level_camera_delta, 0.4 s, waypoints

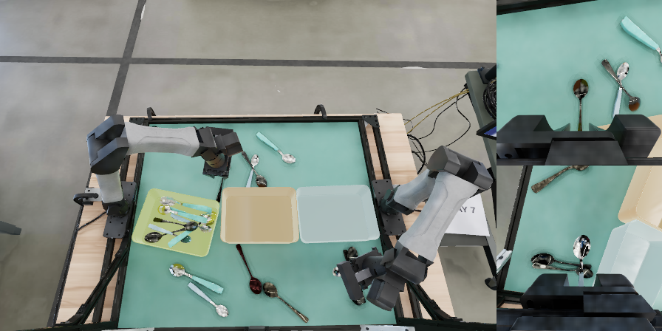R 344 930 110, -23 96 12, -33 -19 92, 11. L -110 958 399, 8 97 22, 99 -4 -16, 37. Camera 1019, -1 91 42, 100 1 0

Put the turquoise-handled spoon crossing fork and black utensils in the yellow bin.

R431477519498503500489 L506542506498502505499
